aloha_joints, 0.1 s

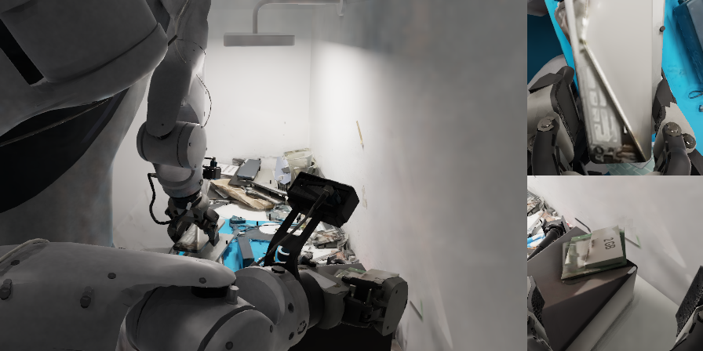R joints -143 -85 127 -131 -65 -38 -1, 254 -343 193, 94 25 -25, 26 -97 -1, 121. L joints -13 -92 45 -115 -150 14 69, 242 92 64, 28 28 -92, 64 -77 -4, 63. Camera -85 -668 483, 51 80 -33, 84 -54 0
[-0.228, -1.608, 0.779, -2.015, -2.613, 0.238, 1.213, 0.52, -2.497, -1.486, 2.216, -2.284, -1.128, -0.660, -0.015, 1.00]

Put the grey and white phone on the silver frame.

[-0.199, -1.632, 0.781, -1.989, -2.616, 0.236, 1.208, 0.33, -2.497, -1.486, 2.216, -2.284, -1.128, -0.660, -0.015, 1.00]
